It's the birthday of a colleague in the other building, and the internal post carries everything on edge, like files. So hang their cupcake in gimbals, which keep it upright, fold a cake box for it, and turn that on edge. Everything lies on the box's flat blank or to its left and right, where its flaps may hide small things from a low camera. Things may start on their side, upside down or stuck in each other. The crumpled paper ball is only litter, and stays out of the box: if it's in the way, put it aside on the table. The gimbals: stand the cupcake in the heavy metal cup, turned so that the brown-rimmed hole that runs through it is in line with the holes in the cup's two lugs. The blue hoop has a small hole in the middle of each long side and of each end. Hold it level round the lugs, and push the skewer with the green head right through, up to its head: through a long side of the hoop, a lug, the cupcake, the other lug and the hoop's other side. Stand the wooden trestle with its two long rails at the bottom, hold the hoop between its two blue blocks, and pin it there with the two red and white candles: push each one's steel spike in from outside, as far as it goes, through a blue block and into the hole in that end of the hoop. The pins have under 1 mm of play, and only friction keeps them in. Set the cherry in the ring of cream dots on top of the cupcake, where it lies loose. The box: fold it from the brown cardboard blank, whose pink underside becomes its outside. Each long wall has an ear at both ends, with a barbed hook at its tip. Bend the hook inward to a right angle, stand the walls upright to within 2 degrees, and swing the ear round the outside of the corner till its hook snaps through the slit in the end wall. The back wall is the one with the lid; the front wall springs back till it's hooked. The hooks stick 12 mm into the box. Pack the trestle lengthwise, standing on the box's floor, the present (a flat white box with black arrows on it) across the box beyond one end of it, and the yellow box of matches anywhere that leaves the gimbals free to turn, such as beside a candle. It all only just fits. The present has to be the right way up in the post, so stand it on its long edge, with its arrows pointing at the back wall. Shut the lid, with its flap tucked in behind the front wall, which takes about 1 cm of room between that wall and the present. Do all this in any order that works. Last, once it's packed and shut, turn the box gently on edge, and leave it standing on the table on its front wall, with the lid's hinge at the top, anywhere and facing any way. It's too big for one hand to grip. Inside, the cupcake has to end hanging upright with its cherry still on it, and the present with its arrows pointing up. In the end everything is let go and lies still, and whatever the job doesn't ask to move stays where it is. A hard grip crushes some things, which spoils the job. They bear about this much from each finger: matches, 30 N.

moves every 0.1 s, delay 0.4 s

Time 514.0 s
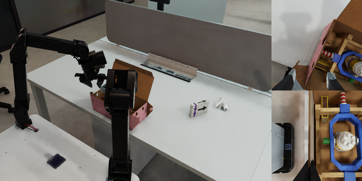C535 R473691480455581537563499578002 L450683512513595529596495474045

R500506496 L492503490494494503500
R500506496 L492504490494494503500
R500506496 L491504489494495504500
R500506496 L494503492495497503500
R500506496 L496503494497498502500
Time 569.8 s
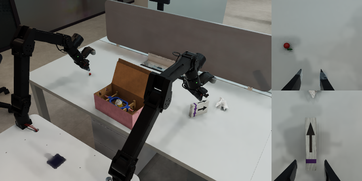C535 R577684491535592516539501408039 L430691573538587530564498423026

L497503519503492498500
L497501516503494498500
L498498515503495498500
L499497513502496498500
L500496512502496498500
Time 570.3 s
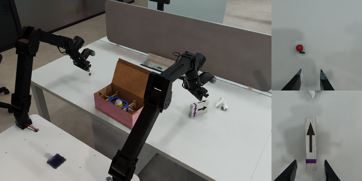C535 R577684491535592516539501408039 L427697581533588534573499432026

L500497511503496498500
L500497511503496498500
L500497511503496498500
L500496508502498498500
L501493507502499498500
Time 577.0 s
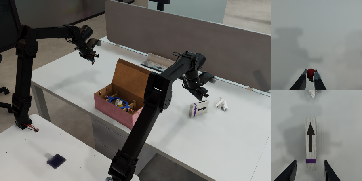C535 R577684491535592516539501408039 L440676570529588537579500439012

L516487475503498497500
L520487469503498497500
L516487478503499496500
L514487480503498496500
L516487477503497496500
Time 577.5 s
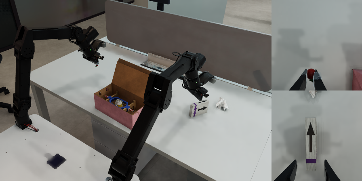C535 R577684491535592516539501408039 L448673556528589537579500439012

L520487471503498496500
L515488478502499496500
L514488480502498496500
L516488476502498496500
L521488469502498496500
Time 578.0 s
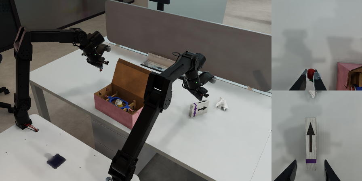C535 R577684491535592516539501408039 L455673543528588538579501439012

L516488478502498496500
L515492481502498496500
L517495477502498496500
L521497471502498496500
L517494479501498496500
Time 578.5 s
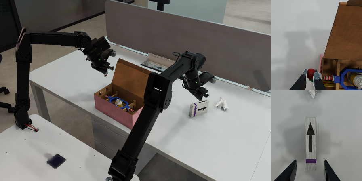C535 R577684491535592516539501408039 L462673530529588537579501439012

L515497483501497496500
L516502480502498496500
L519506475502499496500
L517502480501499495500
L513501488501497495500
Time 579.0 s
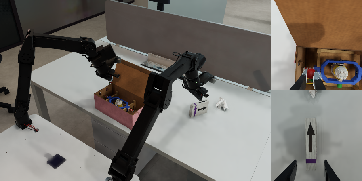C535 R577684491535592516539501408039 L469675517528588538579501439012

L512500490502497495500
L512501491502498496500
L511499490501499496500
L510497494501499496500
L500500500500500500500
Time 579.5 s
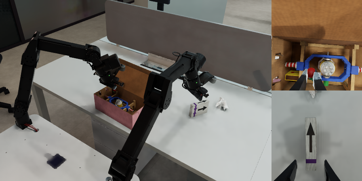C535 R577684491535592516539501408039 L474681508528588538579501439011

L500500500
L501497500
L503494500
L503492500500500497500
L503492500500500497500
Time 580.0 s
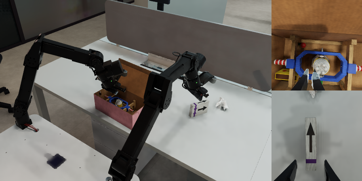C535 R577684491535592516539501408039 L476686504526589538579502439008

R496485500502499498487 L503490499500505496512
R492471501504497496487 L502488498500510496512
R490460503506495494492 L502487497500513495507
R494473503505496496500 L504487498501509495500
R494477502504496496486 L504488497501509496500
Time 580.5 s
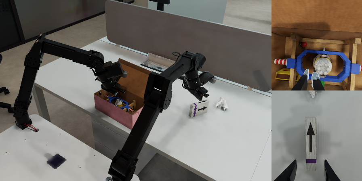C535 R576684490535592516539501408036 L475687504525589537579503439011

R492474501504496496486 L503489497500511496500
R491463502506495495492 L502488497500514495500
R493472503505496496500 L503488498500510495500
R493475503504496497487 L504489498501510495500
R491472503504495497487 L503490497500511495500
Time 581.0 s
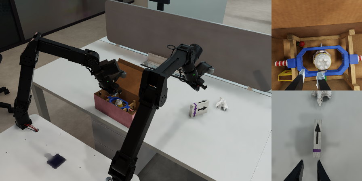C535 R573670491540588524544505410017 L474686502531589532568502427020

R488463503506494496500 L502489496500514495500
R491473502504496497500 L504488497500510495500
R488477503503494497500 L504489498501510495500
R482477503503492497500 L503490497501512495500
R477469504504490496500 L503490496500514495500
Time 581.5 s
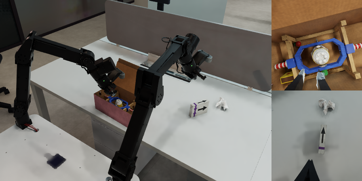C535 R569655492544583534550509414000 L473685501538589525555500416020

R485478503503493497500 L504489497500509495500
R480488504501490498500 L504489497500510495500
R471492505500486498500 L503490497501513495500
R468488507501485497500 L503490496500514495500
R466490509501484497500 L502490496501515495500
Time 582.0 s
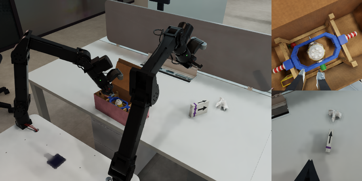C535 R562641493546577544559511420000 L472685500543588517539499408020

R465497508499483498500 L502490496501516494500
R469501507498485499500 L503490496500515494500
R468501508499485499500 L503489495500515494500
R465503508499484498500 L502489495500516494500
R468502508499485498500 L502490495500515495500
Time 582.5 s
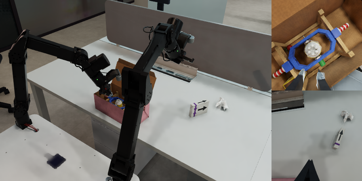C535 R548637494539576552574508433000 L471685498547588508521498402020

R469507508500485498500 L503490495500515495500
R468514507500485498500 L502491495501515495500
R469515508501485498500 L501491494500515495500
R471519510502486498500 L500492494500515495500
R476524509503488498500 L500491494500515496500
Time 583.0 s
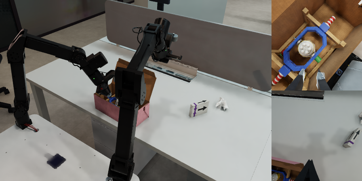C535 R532638497527577557588505452000 L470684497550586496498496400020

R477527509503489498500 L500491494500515496500
R485516508504492499500 L502491495500511496500
R488513508504493499500 L502493496499509496500
R490515507504494499500 L502493496499509496500
R489518506503494499500 L502492496499509496500
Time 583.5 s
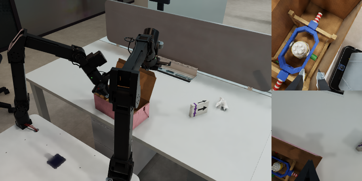C535 R519649498518577561595502470000 L469684495550585485477496403020

R490514506503494499500 L503491497500508496500
R492509506503495499500 L503492497500507496500
R493508505502496500500 L503492497499505497500
R494507504502497500500 L503492497499505497500
R495505504502497500500 L503492497499504496500
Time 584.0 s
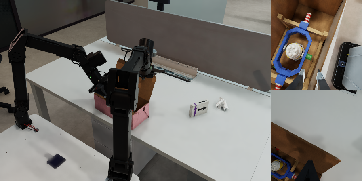C535 R513658499513575564598501479000 L468684493549584478464496407020

R497501504 L502493495499510496500
R498499503 L500493494499517496500
R498500503 L498493492499521495500
R498500503 L498492491499523495500
R498500502 L500492493499515495500
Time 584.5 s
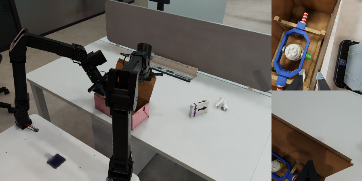C535 R511662500511574566598500483000 L468684493548584474457497410020

R498501502 L501493495499507496500
L502492496499503497500
L502493497499502497500
L503493497499501497500
L504492497499501497500
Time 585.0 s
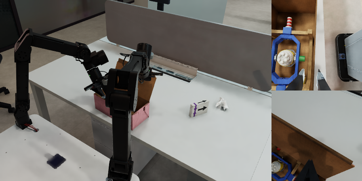C535 R511661500511573567599501484000 L466684491542583462436497423020

L503493498
L502494499
L501496500
L501498500
hold
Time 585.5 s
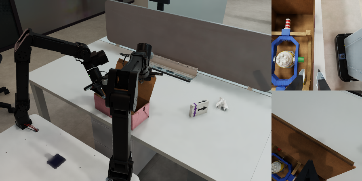C535 R511661500510573567599501484000 L466683491542582461435498424020

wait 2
L503506498
L505513495502500499500
L506518494
L506520495503499500500
L506521497504498500500
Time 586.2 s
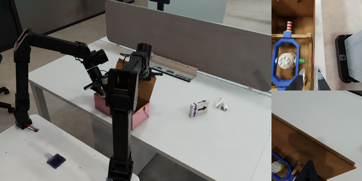C535 R511661500510573567599501484000 L467682490543581461434499425020

L505521497504498500500
L504516500502498501500
L502509502
L500506503
L499505503501499501481
